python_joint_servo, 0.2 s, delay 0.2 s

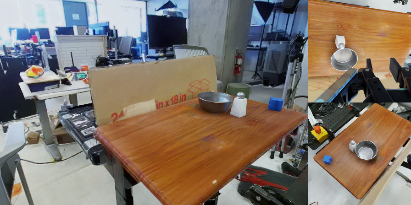R joints 3 -19 -22 -136 13 122 -35, 462 -111 312, 13 29 -95, -19 95 27, 35. Camera 265 417 245, 76 -56 -34, -59 -81 0
arm.servo_j([0.046, -0.340, -0.376, -2.377, 0.222, 2.122, -0.619])
arm.gripper.move(0.035)

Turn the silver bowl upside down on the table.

arm.servo_j([0.128, -0.158, -0.502, -2.339, 0.513, 2.269, -0.997])
